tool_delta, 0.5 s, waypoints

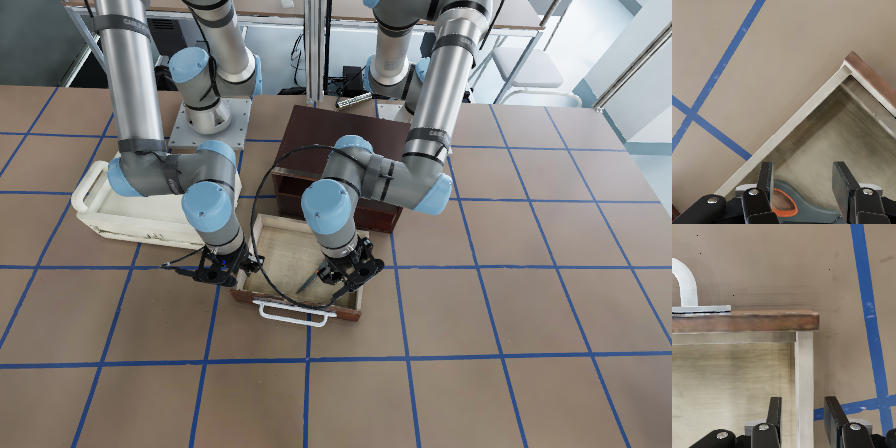R -194 754 291, 0 100 0, -99 0 16, 31. L 79 701 269, 23 97 1, -79 19 -58, 44. Camera 809, 5 86 50, 100 -6 0

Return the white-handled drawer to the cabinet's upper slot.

R500500500 L534488504475494585500
